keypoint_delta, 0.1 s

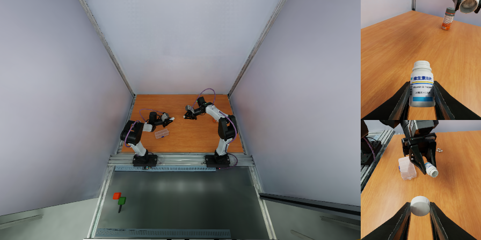R 45 793 496, -85 51 -10, -7 8 99, 23. L -91 862 505, 86 34 39, 45 -9 -89, 27. Camera 967, 0 86 50, 100 0 0

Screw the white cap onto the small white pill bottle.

R496504501499502520502499474 L522501499508459490539451445
